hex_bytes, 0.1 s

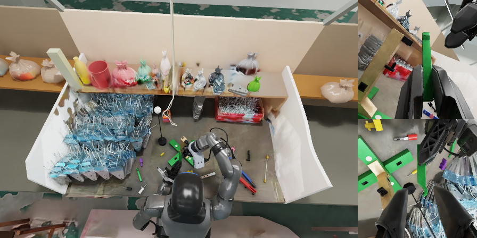R 39 887 374, -41 91 0, -85 -38 -37, 29. L 8 950 361, 50 -45 74, 52 -52 -67, 10. Camera 1120, 0 83 56, 100 -1 0

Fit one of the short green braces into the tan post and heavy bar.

8017F9802800800800A1F800800800800800800FFF
